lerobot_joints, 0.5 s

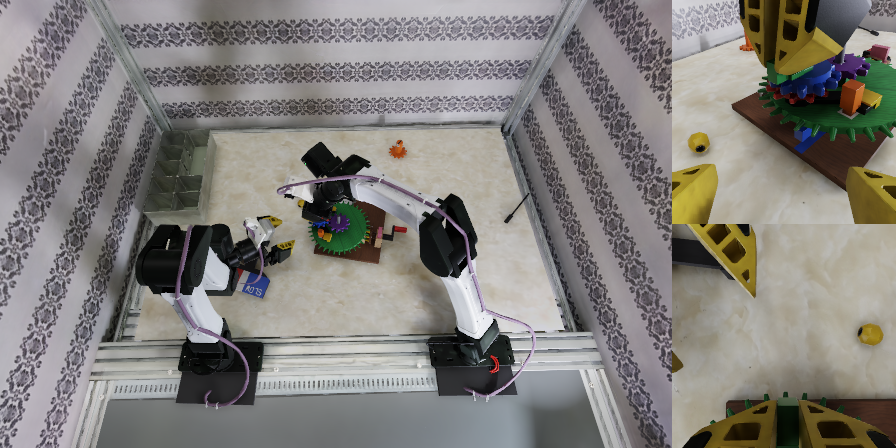R joints 45 124 109 -49 -15 -30, 341 93 124, 11 49 -87, 98 -21 1, 9. L joints 0 102 13 72 54 15, 300 156 86, 53 -83 -18, -85 -53 -3, 65. Camera -177 22 957, 50 0 -87, -2 -100 -1
{"right_j1.pos": 45.2, "right_j2.pos": 124.2, "right_j3.pos": 109.3, "right_j4.pos": -49.5, "right_j5.pos": -15.2, "right_j6.pos": -30.5, "right_grip.pos": 10, "left_j1.pos": -0.2, "left_j2.pos": 102.4, "left_j3.pos": 13.4, "left_j4.pos": 72.5, "left_j5.pos": 53.7, "left_j6.pos": 14.6, "left_grip.pos": 70}

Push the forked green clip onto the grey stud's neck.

{"right_j1.pos": 45.0, "right_j2.pos": 124.2, "right_j3.pos": 109.9, "right_j4.pos": -49.7, "right_j5.pos": -14.9, "right_j6.pos": -29.7, "right_grip.pos": 0, "left_j1.pos": -0.2, "left_j2.pos": 102.4, "left_j3.pos": 13.4, "left_j4.pos": 72.5, "left_j5.pos": 53.7, "left_j6.pos": 14.6, "left_grip.pos": 70}
